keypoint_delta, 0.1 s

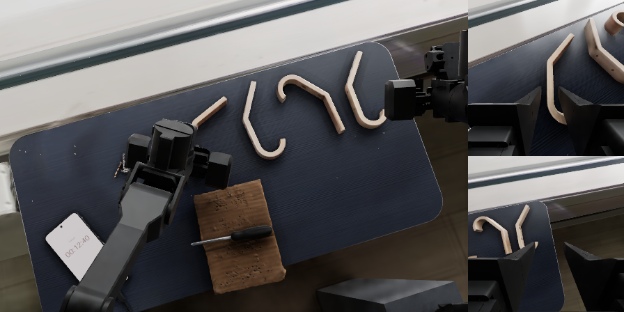R 331 772 302, -3 89 46, 100 0 6, 46. L -88 882 234, 14 80 58, 97 -1 -23, 27. Camera 904, 0 97 24, 100 0 0

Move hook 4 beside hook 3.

R500500500505500500496500500 L500490500495499501504499499
